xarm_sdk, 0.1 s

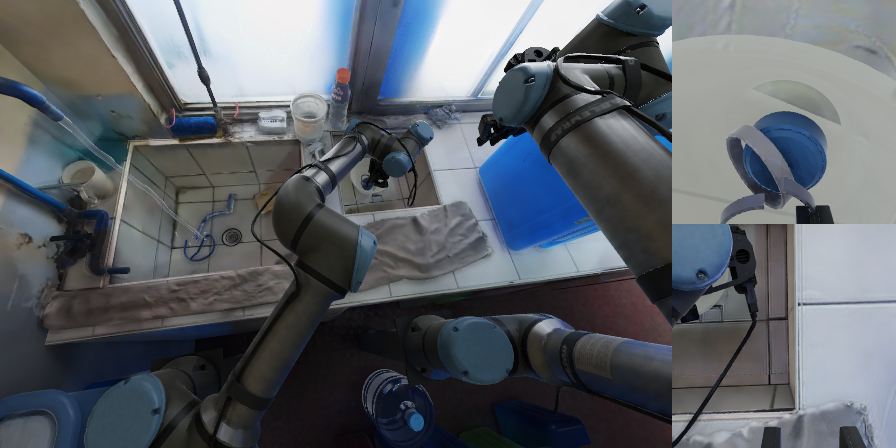R 442 -477 569, 17 -1 -98, -4 -100 0, 29. L 594 -293 164, 5 31 -95, -98 -16 -10, 2. Camera 73 -2 1049, 37 -14 -92, -16 -98 8
right.set_servo_cartesian([441.5, -476.9, 568.7, 179.8, -10.0, -2.5])
right.set_gripper_position(284)
left.set_servo_cartesian([593.9, -293.3, 164.0, -173.8, 17.2, -78.7])
left.set_gripper_position(24)

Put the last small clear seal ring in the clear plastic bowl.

right.set_gripper_position(289)
left.set_servo_cartesian([594.5, -293.4, 155.8, -173.7, 17.1, -78.8])
left.set_gripper_position(1)
